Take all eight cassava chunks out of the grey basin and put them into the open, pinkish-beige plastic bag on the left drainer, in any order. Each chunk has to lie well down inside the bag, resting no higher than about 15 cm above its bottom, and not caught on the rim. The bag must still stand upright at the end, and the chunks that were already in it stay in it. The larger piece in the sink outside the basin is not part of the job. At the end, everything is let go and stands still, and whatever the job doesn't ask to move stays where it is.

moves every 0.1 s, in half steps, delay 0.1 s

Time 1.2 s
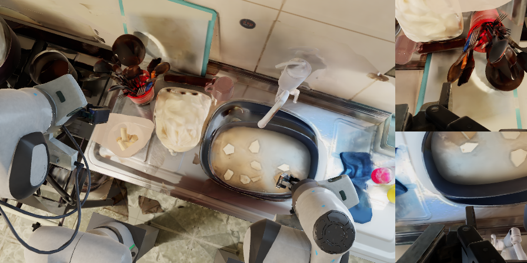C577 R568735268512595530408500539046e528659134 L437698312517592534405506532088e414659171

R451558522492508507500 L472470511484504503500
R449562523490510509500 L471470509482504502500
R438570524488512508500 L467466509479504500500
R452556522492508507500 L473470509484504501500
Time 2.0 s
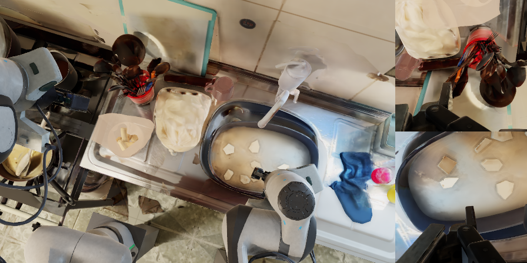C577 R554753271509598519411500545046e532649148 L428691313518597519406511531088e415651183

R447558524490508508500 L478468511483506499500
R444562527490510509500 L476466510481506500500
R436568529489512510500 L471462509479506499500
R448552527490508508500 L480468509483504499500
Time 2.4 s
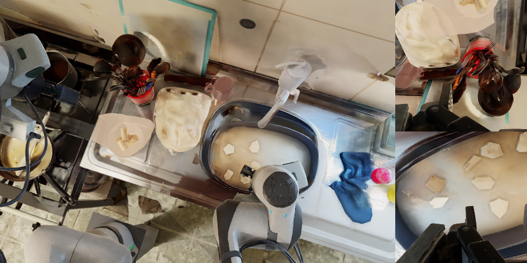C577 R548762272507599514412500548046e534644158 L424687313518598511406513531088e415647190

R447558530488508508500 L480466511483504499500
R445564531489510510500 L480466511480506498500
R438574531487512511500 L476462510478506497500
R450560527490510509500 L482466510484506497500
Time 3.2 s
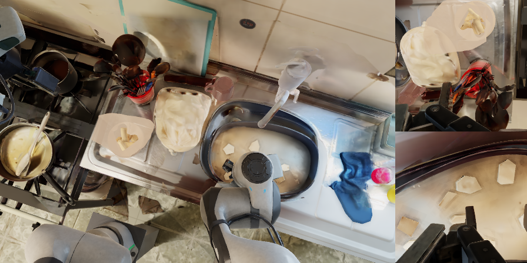C577 R536781275502600503416500554046e537639185 L416680314518598494407519530088e417642205

R469560523495506504500 L485468511487504498500
R482554523 L487470511489504497500
R489550518 L488470508491504497500
R490544516 L490472508492504496500
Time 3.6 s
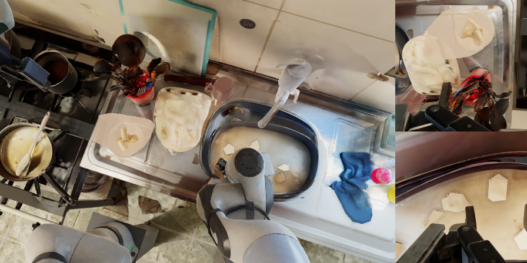C577 R532789276501600500416500555046e539640197 L413677315518598488407520529088e418640211

R490536516 L492476507495504497500
R490530516 L495478504495504497500
R490524516 L497480503495504497500
R490524516 L499482503495504497500
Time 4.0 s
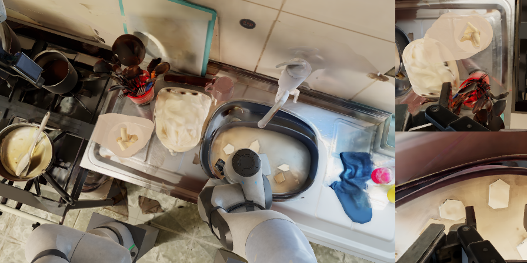C577 R532794276501600500417501555046e541641203 L411675316518597486407521529088e418640215

R490522516 L499482503495504497500
R492522515 L499482503494504496500
R492518515 L501486502496502495500
R494512515 L501488504
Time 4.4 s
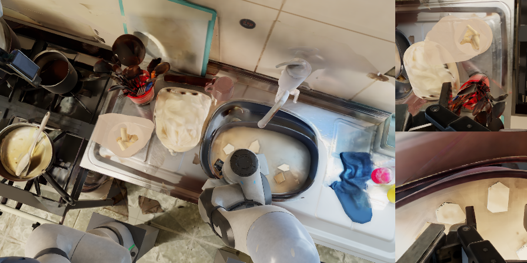C577 R531797277501600500416501555046e542641206 L410674316518597485407522529088e419640217

R496508514 L503490501
R498504513 L504490501
R497504511 L506490498
R497504511 L506490500
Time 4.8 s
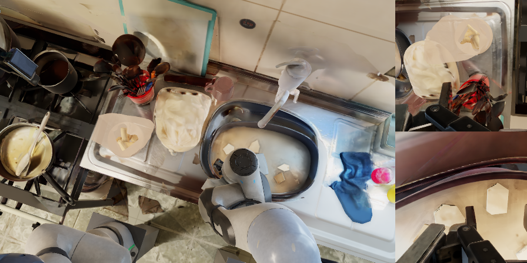C577 R531797277501600500417501555046e542642208 L410673316519597485407522529088e419640218

R497504509 L504492501
R496504506 L503496501
R497502503
hold
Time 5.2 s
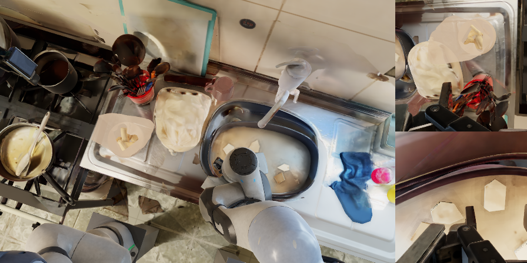C577 R531798278500600500417500556046e543642209 L410672316519597484408523530088e419639219

hold
hold
hold
R501524504498500501500
R501546508
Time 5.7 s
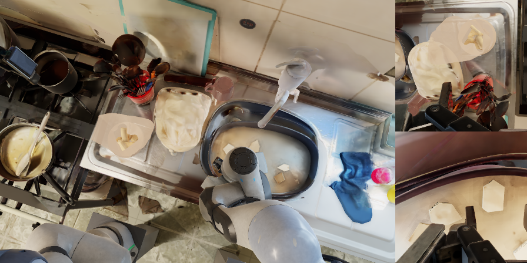C577 R530798278501600500417500556046e543643211 L410672317519597484408524530088e419639219

R501560510499498503500
R502564512
R501560508
R500550506
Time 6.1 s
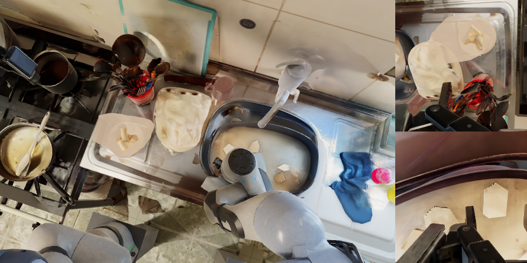C577 R531805279500600501416499555046e546646218 L410672317519597484408524530088e419639219

R497538505
R499528504
R501520504
R503516503
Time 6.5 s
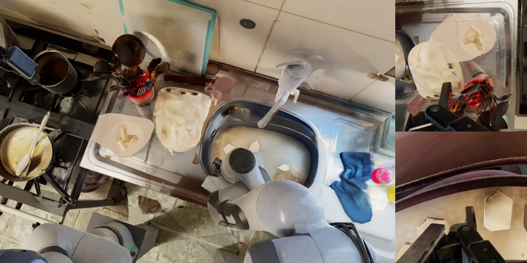C577 R530811280499600500416499555046e547649225 L410672317519597484408524530088e419639219

R503518501
R503520501
R503516501
R503512501
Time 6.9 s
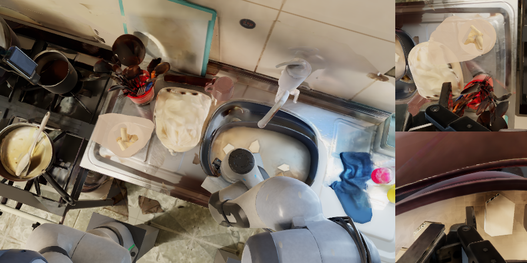C577 R530813280499600500416499555046e547650228 L410672317519597484408524530088e419639219

R505506503
R505504503
R505502503
R504500501
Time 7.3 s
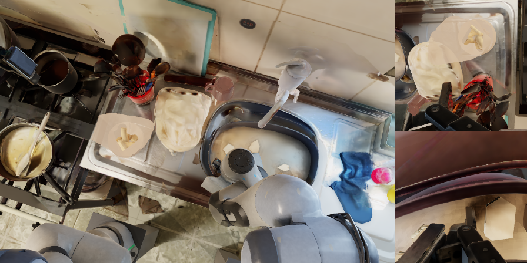C577 R530814280499600500416499555046e547651229 L410672317519597484408524530088e419639219

hold
hold
R502500499500500500460
R503500501500500500460
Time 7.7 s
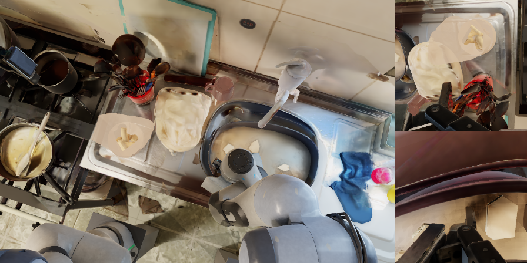C577 R530814280500600500416500555045e546651229 L410672317519597484408524530088e419639219

R503500501500500500460
R502500499500500500471
R502500499500500500476
R500500500500500500476
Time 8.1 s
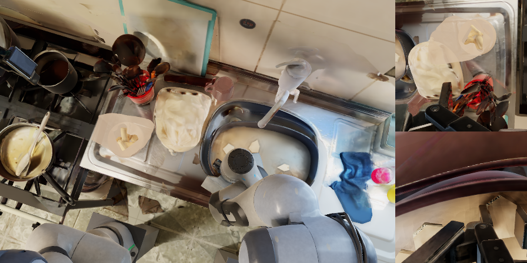C577 R531814280500600500416500555023e546651228 L410672317519597484408524530088e419639219

R500500500500500500476
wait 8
R500478500
R500458500
R498422501
R501390497
R487362500499490498490
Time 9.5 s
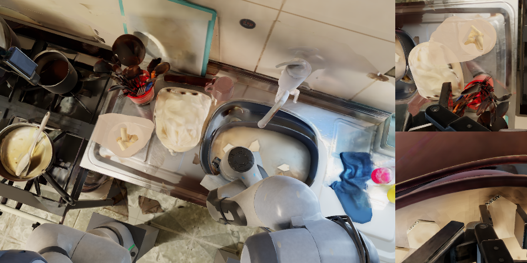C577 R528809282497600500417498556023e546648223 L410672316519597484408524530088e419639219

R472346499501484497490
R448348500501476497490
R428354506502470499490
R412364514501468502490
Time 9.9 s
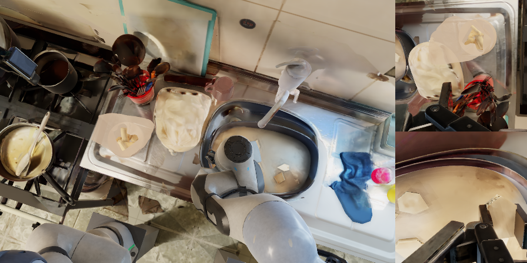C577 R521788286497600501412497548023e540642206 L410672316520597484408524530088e419639219

R400374522501466504490
R393380526499466504490
R389384528498466507490
R389384528496466508490
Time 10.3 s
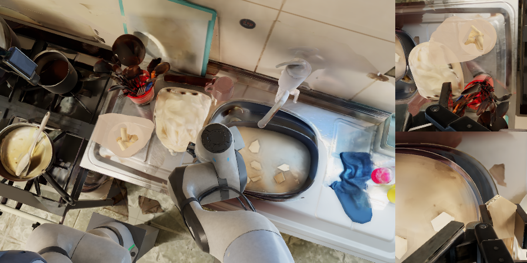C577 R505771291496600503406495533023e536640196 L410672316520597484408524530088e419639219

R387384528497466509490
R397402525497470509490
R404420521496472508490
R409438517496474508490
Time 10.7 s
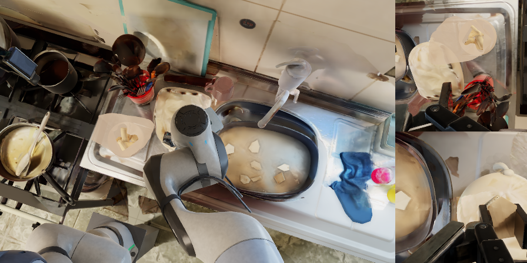C577 R490755297493600503402492519023e535640195 L410672316520597484408524530088e419639219

R428462511494480506490
R425476514494480506490
R420482518493478504490
R409482523493476504490
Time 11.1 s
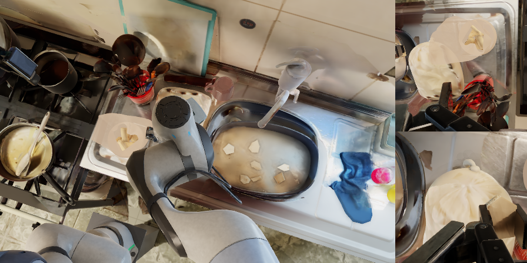C577 R479749300490599503401490511023e534640198 L410672316519597484408524530088e419639219

R423486521493478504490
R420488524493482504490
R418490525494484502490
R411490525494484502490
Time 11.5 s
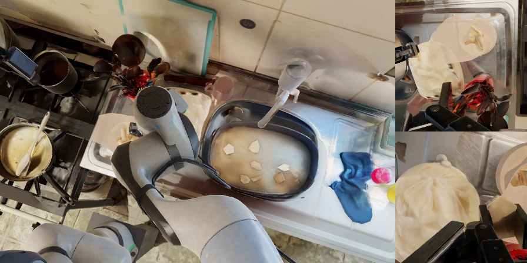C577 R468748304488599502401488502023e534642205 L410672316519597484408524530088e419639219

R420492520494488502490
R426492518494492500490
R438494516494496500490
R444492514494498500490
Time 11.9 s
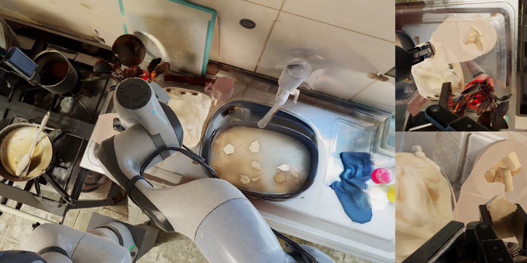C577 R458747307487599502401487497023e533644213 L410672316519597484408524530088e419639219

R451492510494498500490
R458490507
R466490505
R470490504
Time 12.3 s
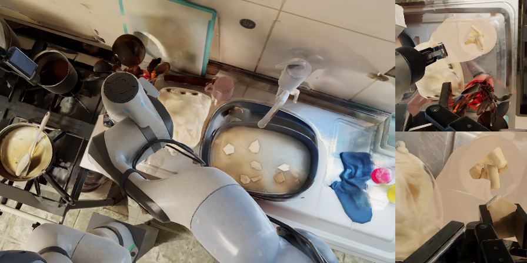C577 R452747309486599501401486497023e532647218 L410672316519597484408524530088e419639219

R473490502
R473490500
R475490500
R479492499
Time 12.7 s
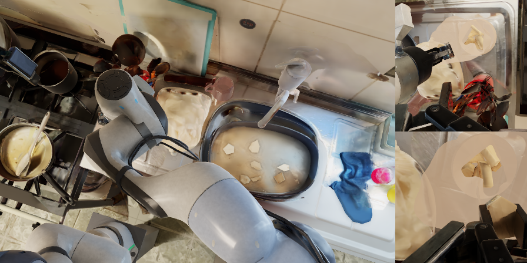C577 R449747310486599501401486497023e531648221 L410672316519597484408524530088e419639219

R485492499
R491492497
R494492496
R494490496
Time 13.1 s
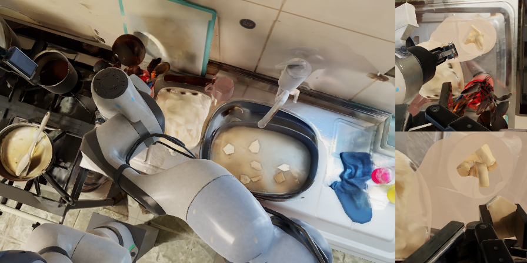C577 R447747310486599501401486497023e531649222 L410672316519597484408524530088e419639219

R496490495
R494492496
R495496497
R495498497
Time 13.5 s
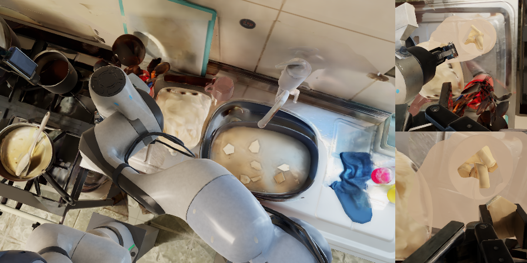C577 R447746310487599499401487497023e531649222 L410672316519597484408524530088e419639219

hold
hold
hold
hold
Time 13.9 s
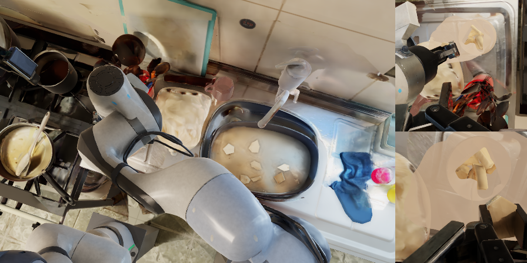C577 R446746310487599499401487497023e530649223 L410672316519597484408524530088e419639219

hold
R502530499502498499490
R500560500
R499570498502496499490
R492588496
R488596495
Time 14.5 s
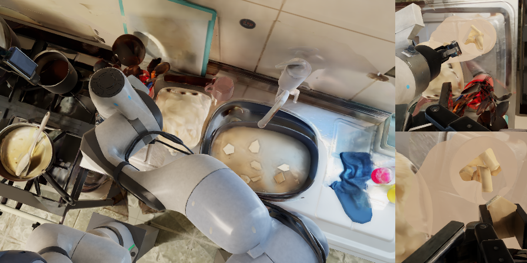C577 R447754310488599498401488495023e530651226 L410672316519597484408524530088e419639219

R486600496
R489580497
R491582499
R493584498
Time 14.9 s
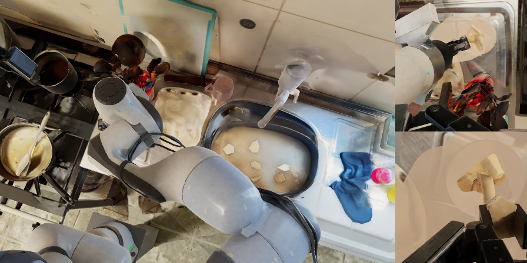C577 R444767310488599497401488494023e529655232 L410672316519597484408524530088e419639219

R493594498
R495578497
R495574497
R497566499
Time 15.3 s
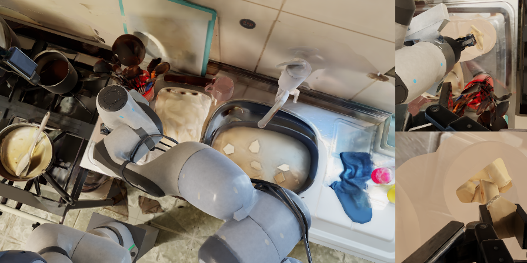C577 R443779309488599497401488494023e527660237 L410672316519597484408524530088e419639219

R498560501
R497554499
R497546499
R500536500
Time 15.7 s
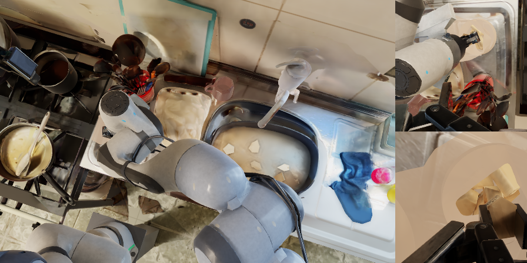C577 R442787309488599497401488495023e525663240 L410672316519597484408524530088e419639219

R501528502
R501522504
R501520504
R499520504
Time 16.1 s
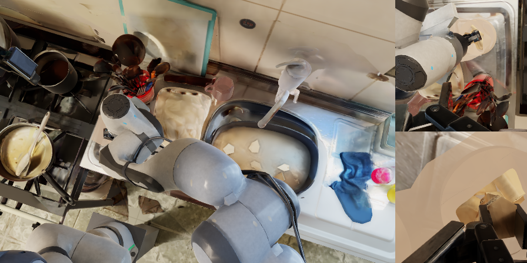C577 R442791309488599497401488495023e524665242 L410672316519597484408524530088e419639219

R499520504
R499518504
R499516504
R499510504504500501516
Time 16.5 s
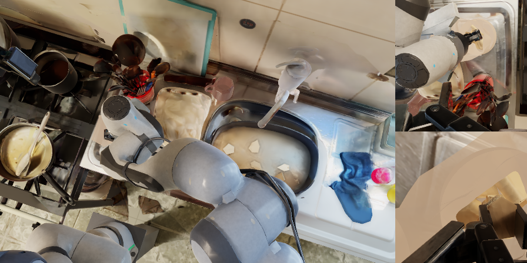C577 R442793309488599497401488495023e524666243 L410672316519597484408524530088e419639219

R502506506504500501516
R502504508504502501516
R502504508504502501510
R502504506
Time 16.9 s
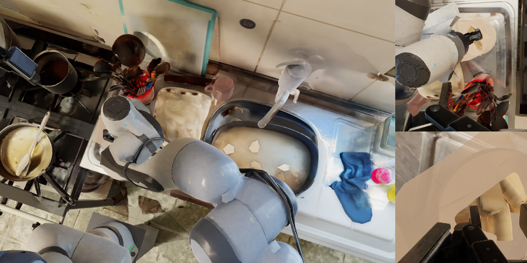C577 R441793309488599497401488495039e523666243 L410672316519597484408524530088e419639219

R501504504
hold
hold
R503500497
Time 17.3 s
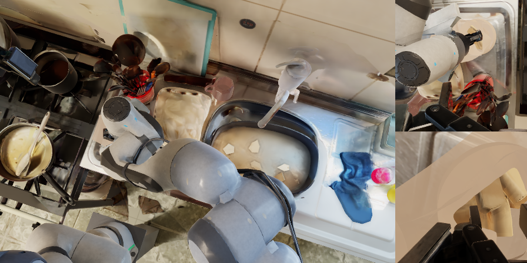C577 R441794310488599499401488495039e523666243 L410672316519597484408524530088e419639219

R505500496
R505500496
R504500494
R503498495
R503498495
R503498495
R503498495
R503498495
R503496497
R501496497
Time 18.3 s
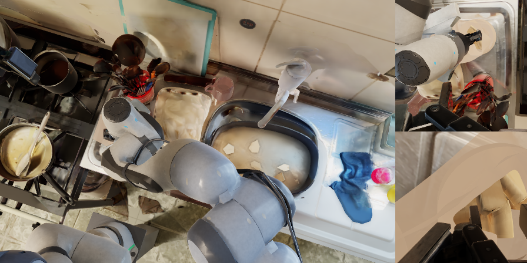C577 R442794309488599499401488495039e523666242 L410672316519597484408524530088e419639219

R502496499
R502496499
R502496499
hold
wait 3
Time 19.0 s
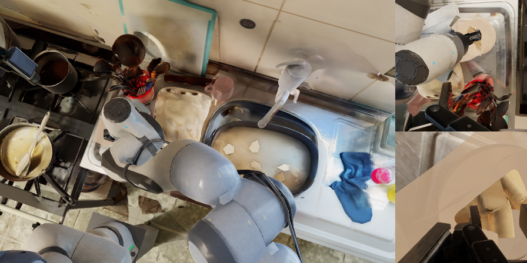C577 R442794309488599499401488495039e523665242 L410672316519597484408524530088e419639219

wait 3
R502472499
R504446501
R510404499500498500516
R518372496499496498516
R521350493499494498515
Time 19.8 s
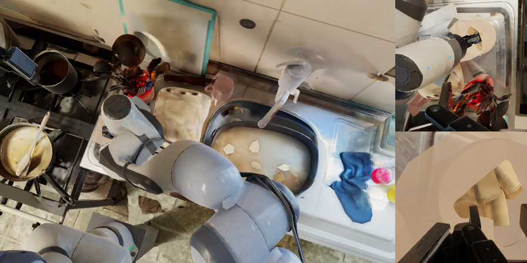C577 R442784311487599500401487497052e525661238 L410672316519597484408524530088e419639219

R525340492499494498500
R539346485499494498500
R555356480
R574398476499496498500
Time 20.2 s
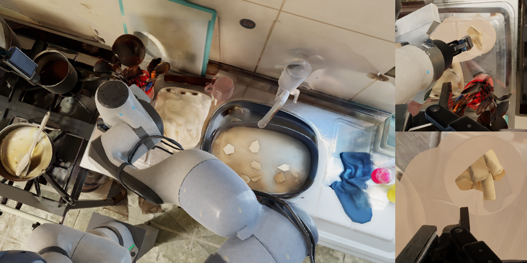C577 R446760310487599499401487497055e529652227 L410672316519597484408524530088e419639219

R587436470499498498500
R593466468499500496500
R569484471
R569492471499506498500
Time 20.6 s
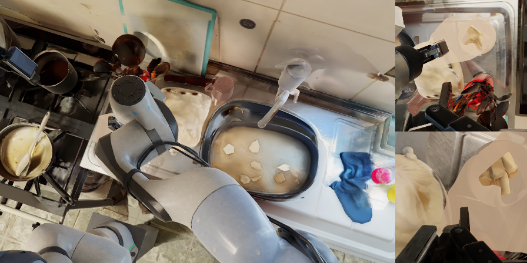C577 R460752306488599500401488499055e533645215 L410672316519597484408524530088e419639219

R570496469499514498500
R581500470499520498500
R565496479501516497500
R568500482504520499473
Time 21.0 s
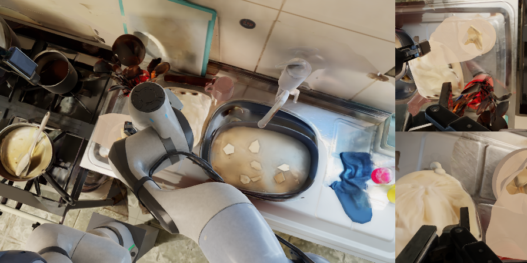C577 R471753301489599498401489508055e534642208 L410672316519597484408524530088e419639219

R570504482504524499473
R579508478504530499475
R559504487504522499490
R559506487503524497500
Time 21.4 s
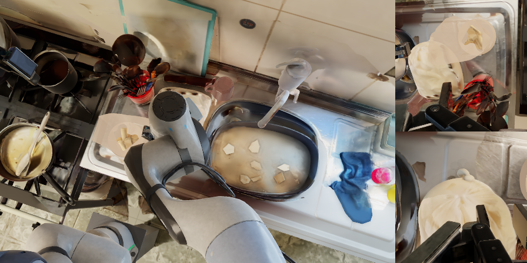C577 R482755298490599499403490521028e535641200 L410672316519597484408524530088e419639219

R560510485503528497500
R570516483501532497500
R553510489504524499500
R555514488504524499500
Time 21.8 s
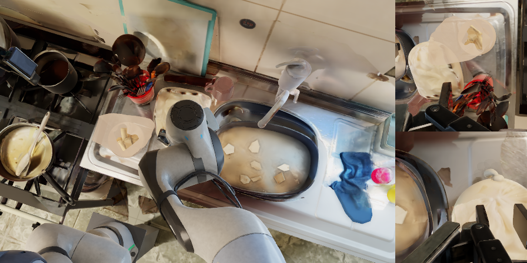C577 R492759295492600499406493534028e535640195 L410672316519597484408524530088e419639219

R559518487504528499500
R568524484502532499500
R550516492504524499500
R552516492504524499500
